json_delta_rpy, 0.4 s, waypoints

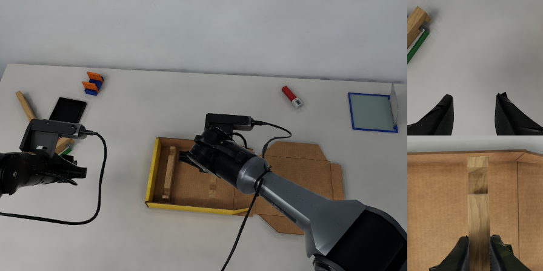R 312 -38 110, 30 -4 -95, -4 -100 3, 14. L 264 273 160, 42 -3 -91, -9 -100 0, 30. Camera 14 -31 821, 45 3 -89, 6 -100 0

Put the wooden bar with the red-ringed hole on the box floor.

{"right": {"position": {"x": -2.3, "y": 5.4, "z": 10.0}, "rotation": {"roll": 1.0, "pitch": -2.0, "yaw": 0.0}, "grip": 0.00}, "left": {"position": {"x": 0.1, "y": -0.2, "z": 0.2}, "rotation": {"roll": 0.0, "pitch": 0.0, "yaw": -0.1}}}
